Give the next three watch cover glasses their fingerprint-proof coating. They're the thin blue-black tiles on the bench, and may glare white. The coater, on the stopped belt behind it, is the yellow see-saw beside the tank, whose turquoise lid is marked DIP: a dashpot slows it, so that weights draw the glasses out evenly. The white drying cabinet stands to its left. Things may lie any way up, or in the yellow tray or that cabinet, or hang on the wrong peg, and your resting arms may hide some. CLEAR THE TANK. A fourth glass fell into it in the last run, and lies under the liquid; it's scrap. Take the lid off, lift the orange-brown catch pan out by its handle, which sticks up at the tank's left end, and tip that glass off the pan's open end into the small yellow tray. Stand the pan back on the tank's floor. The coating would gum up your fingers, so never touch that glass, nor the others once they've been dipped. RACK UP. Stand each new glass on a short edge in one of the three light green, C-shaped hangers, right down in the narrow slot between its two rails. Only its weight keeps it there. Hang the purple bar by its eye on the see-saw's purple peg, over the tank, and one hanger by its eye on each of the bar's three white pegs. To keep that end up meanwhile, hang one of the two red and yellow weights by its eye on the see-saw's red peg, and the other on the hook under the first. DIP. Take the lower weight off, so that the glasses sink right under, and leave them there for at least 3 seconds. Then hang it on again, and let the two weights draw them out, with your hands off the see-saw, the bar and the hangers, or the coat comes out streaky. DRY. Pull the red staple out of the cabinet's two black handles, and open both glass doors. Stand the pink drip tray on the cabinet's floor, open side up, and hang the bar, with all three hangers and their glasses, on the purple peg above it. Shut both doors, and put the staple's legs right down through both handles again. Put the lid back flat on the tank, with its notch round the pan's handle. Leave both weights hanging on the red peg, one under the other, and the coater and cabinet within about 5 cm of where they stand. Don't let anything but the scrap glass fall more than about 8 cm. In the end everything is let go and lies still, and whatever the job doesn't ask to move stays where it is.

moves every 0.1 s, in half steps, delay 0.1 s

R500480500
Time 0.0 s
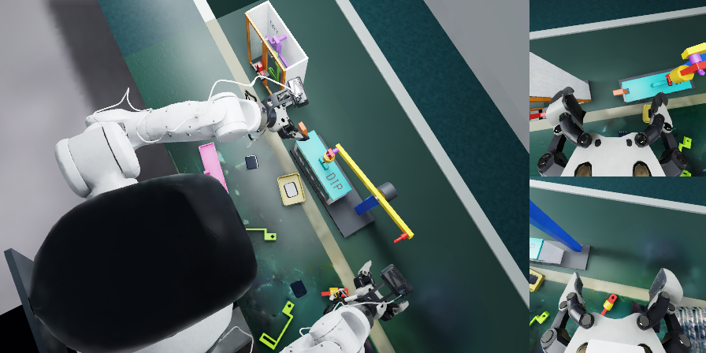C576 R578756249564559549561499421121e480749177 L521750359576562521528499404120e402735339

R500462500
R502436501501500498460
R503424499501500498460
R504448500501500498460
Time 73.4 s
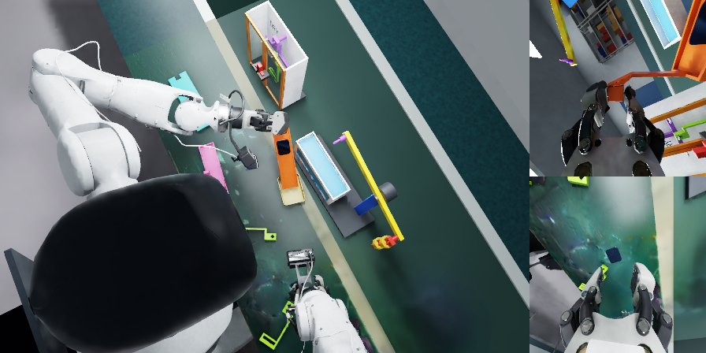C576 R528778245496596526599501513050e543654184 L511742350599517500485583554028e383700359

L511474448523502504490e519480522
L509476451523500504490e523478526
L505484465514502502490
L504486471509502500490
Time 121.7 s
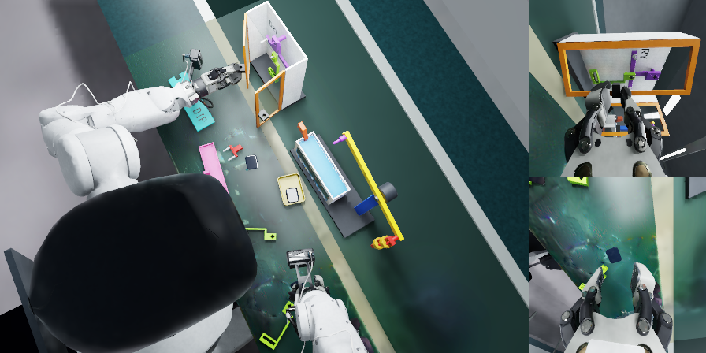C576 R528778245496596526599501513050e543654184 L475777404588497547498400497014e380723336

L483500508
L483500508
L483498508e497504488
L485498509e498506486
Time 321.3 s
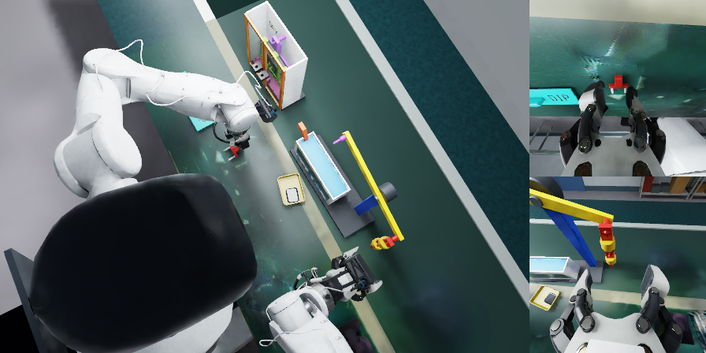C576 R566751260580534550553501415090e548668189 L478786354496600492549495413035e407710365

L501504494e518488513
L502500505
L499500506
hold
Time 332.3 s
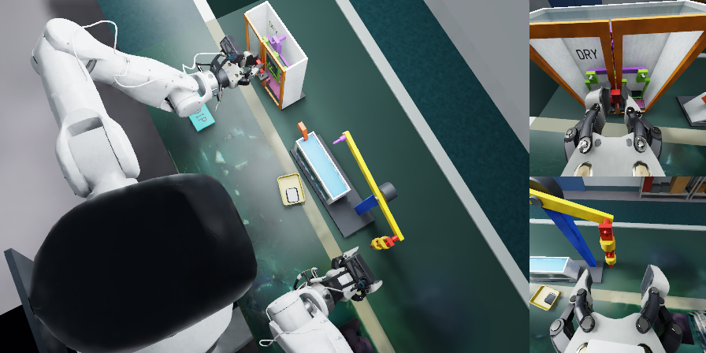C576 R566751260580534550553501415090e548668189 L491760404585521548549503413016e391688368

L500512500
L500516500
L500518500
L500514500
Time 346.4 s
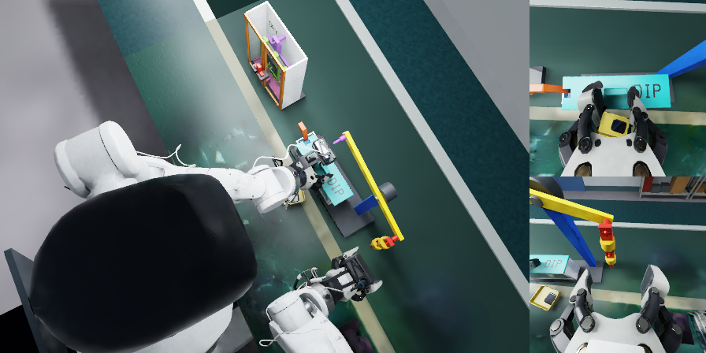C576 R566751260580534550553501415090e548668189 L539767327570563533545496411040e423746312

L496506523
L497508512e494500493
L498508504e496502489
L497510501
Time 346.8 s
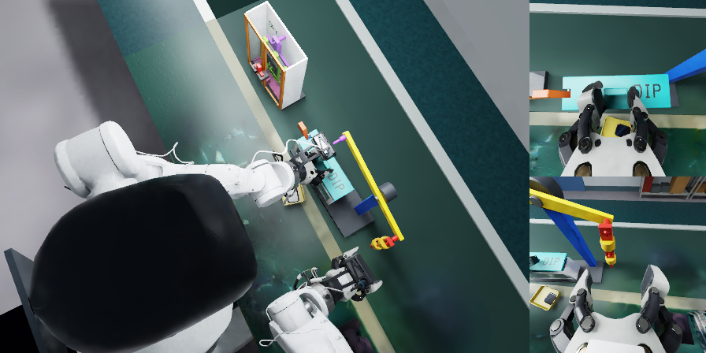C576 R566751260580534550553501415090e548668189 L539768330572561533545496411040e422746313

L500508500
L497504501
L495502502
L492500503
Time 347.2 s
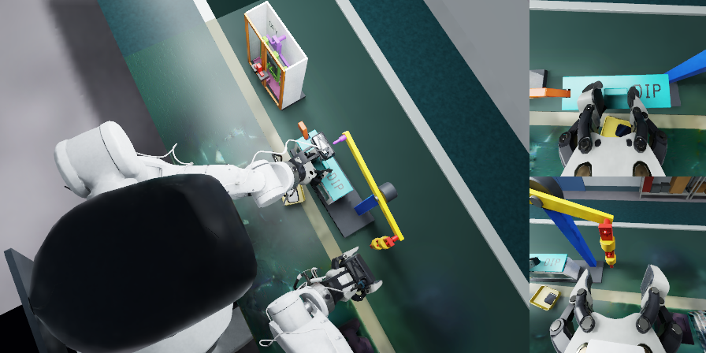C576 R566751260580534550553501415090e548668189 L538770330571562533545496411040e421746312

L492498503
L497502503498500504490
L500504500497500507490
L502504501498498510490
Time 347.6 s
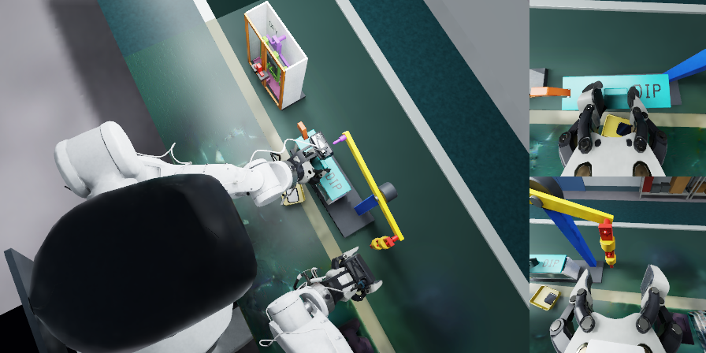C576 R566751260580534550553501415090e548668189 L537770331571563533545496411040e421746312

L504506502498500510490
L504506500496500509490
L504506500496500509490
L503506499
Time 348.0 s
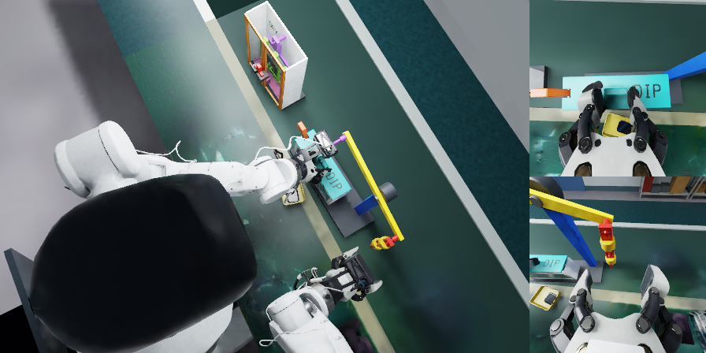C576 R566751260580534550553501415090e548668189 L538770331566568532546497411040e424746313

L503504499
hold
hold
hold
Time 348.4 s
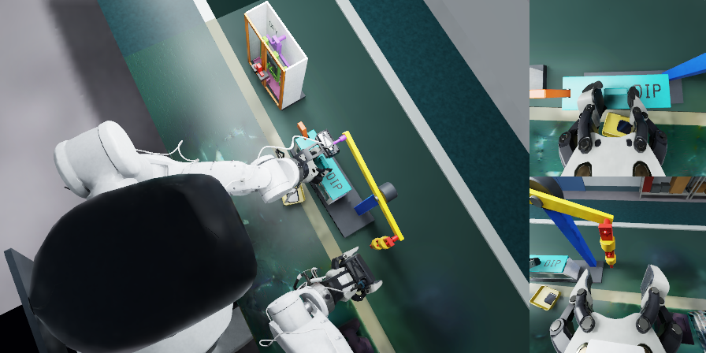C576 R566751260580534550553501415090e548668189 L538771331565569531546497411040e426746313

hold
L501500498500500500520
L501500498500500500520
L500500500500500500514
hold
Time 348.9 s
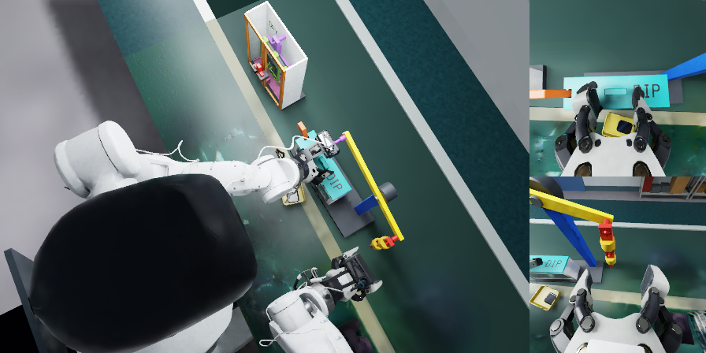C576 R566751260580534550553501415090e548668189 L538771331565569531546497411057e426746313

hold
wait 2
L483486490
L465474480
L449466477500500500540
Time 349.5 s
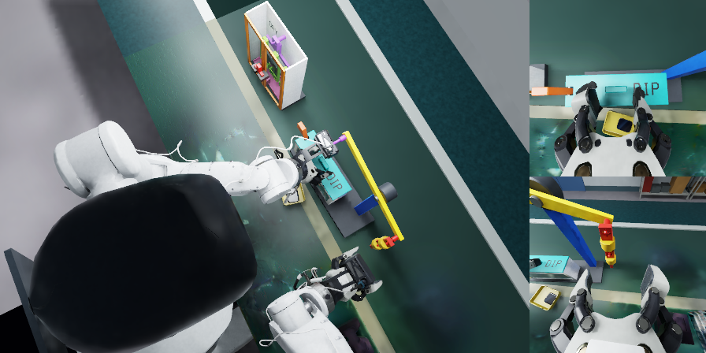C576 R566751260580534550553501415090e548668189 L536769330565569532546497411058e424746313

L444468483500500500540
L449470487500500500528
L456480500500500500509
L464486508
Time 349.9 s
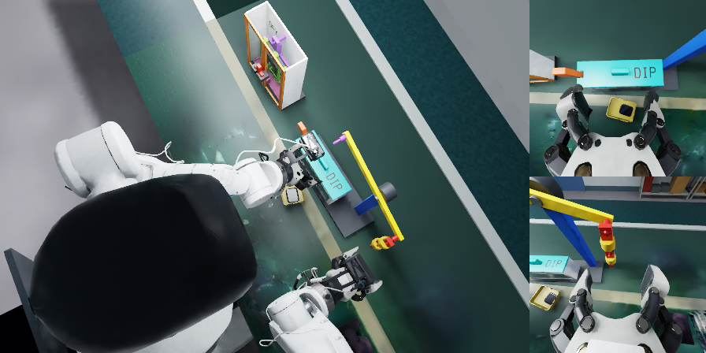C576 R566751260580534550553501415090e548668189 L526762327565569532546498411098e417746313

L469492510
L476492509e475498493
L479494508e478498490
L481496507
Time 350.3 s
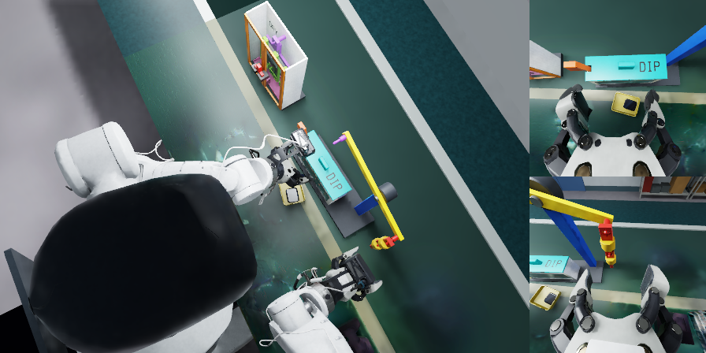C576 R566751260580534550553501415090e548668189 L521761329565569532546498411099e411745314

L485496504
L486496507
L486496507
L487496505
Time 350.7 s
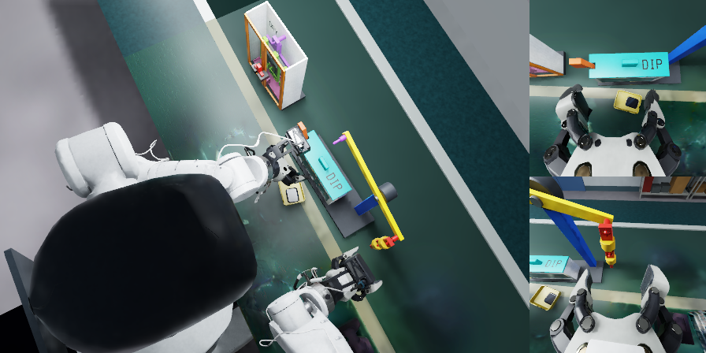C576 R566751260580534550553501415090e548668189 L518760330565569532546498411099e409745313

L492498503
hold
hold
hold
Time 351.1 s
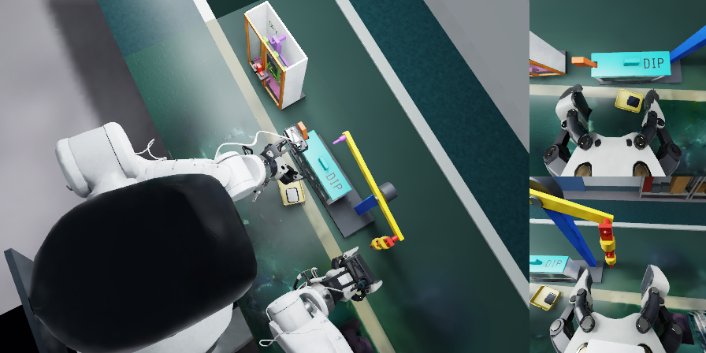C576 R566751260580534550553501415090e548668189 L517759330565569532546498411099e408744314

hold
hold
hold
hold
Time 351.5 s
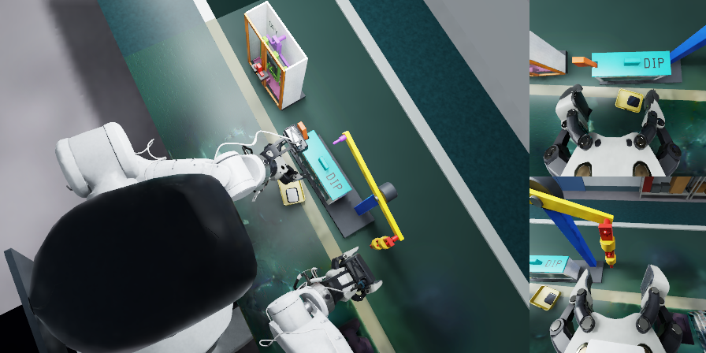C576 R566751260580534550553501415090e548668189 L517759330565569532546498411099e408744314

hold
hold
hold
hold
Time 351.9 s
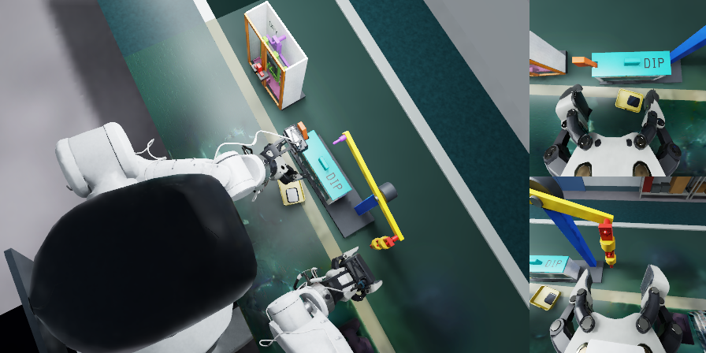C576 R566751260580534550553501415090e548668189 L517759330565569532546498411099e407744314

hold
hold
hold
hold
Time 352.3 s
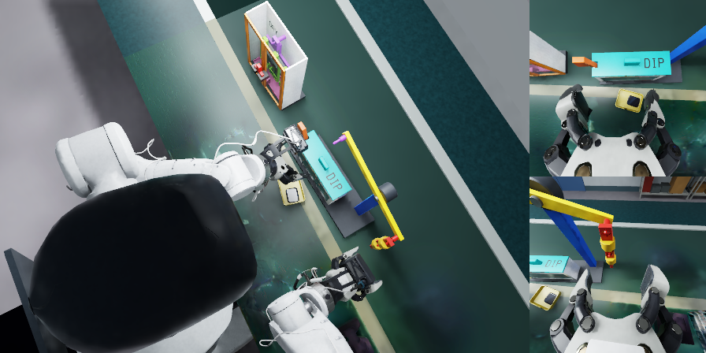C576 R566751260580534550553501415090e548668189 L517759330565569532546498411099e407744314

done
